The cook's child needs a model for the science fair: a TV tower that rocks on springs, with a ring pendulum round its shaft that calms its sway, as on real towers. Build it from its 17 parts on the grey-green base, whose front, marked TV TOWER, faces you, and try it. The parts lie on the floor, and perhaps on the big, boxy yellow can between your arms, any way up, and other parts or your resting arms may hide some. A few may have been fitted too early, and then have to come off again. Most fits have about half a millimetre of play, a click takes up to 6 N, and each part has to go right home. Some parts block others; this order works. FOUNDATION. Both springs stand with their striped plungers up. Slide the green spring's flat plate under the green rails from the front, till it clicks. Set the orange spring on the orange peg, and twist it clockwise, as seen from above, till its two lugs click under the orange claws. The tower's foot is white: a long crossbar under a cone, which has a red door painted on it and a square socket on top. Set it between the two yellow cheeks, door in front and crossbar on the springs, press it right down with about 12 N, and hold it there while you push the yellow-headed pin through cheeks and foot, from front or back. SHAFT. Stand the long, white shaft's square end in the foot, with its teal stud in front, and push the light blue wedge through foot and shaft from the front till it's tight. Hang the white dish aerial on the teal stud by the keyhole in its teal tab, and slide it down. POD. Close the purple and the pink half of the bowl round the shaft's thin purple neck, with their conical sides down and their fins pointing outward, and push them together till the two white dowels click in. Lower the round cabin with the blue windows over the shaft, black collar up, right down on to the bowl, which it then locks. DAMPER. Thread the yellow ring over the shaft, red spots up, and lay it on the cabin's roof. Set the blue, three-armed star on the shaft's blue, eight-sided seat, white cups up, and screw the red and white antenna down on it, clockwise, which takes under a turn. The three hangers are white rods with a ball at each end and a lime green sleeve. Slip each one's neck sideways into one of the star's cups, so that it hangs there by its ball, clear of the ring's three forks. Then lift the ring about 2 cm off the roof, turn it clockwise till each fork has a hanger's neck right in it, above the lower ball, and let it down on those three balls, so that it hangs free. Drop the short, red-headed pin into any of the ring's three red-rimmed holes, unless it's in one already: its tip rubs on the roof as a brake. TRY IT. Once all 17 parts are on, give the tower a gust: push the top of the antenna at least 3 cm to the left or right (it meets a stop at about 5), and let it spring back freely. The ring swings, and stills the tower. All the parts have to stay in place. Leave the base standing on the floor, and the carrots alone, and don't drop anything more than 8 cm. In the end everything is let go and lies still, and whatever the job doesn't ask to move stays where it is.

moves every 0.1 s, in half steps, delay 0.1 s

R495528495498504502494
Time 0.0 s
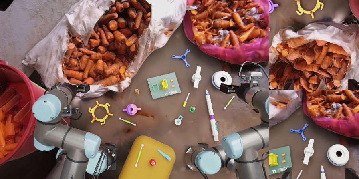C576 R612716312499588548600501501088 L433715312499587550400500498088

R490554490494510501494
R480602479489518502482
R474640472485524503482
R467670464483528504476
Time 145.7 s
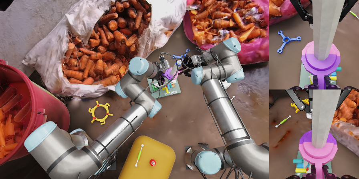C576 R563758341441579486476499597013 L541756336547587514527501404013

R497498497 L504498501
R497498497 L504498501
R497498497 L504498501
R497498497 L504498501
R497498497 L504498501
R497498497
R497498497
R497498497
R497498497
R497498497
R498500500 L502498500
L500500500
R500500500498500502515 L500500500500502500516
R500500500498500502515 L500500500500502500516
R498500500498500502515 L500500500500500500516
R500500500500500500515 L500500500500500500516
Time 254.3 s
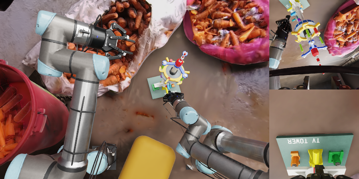C576 R555791320486582556402497480000 L499671337586551500520467592041

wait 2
R499498504
R498498508
R497498512500498500500
R499498514500496500500
R499498514
R499498514
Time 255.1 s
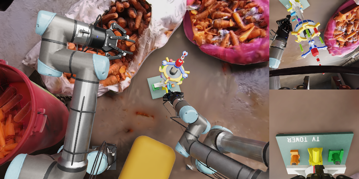C576 R554791321486582555402498479000 L499671337586551500520467592041

R499498512
R497500512
R498500508
R499500506
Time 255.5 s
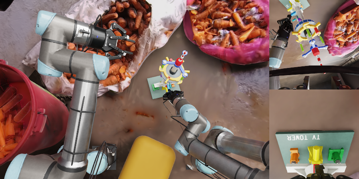C576 R554791323485582555403497478000 L499671337586551500520467592041

R499500506
R499500506
R505494477503498497500
R514486448505496495500
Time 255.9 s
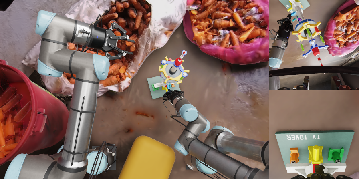C576 R554791323485582555403498478000 L499671337586551500520467592041

R526442432514482476500
R534402424521468460500
R547358435519456445500
R557326447515448434500
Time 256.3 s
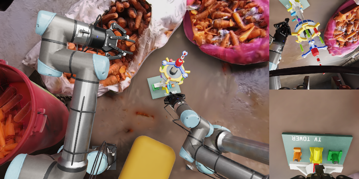C576 R557783315490580559405510470000 L499671337586551500520467592041

R566304464498448434500
R574292474482450434500
R573286486468452442500
R571282495457456447500
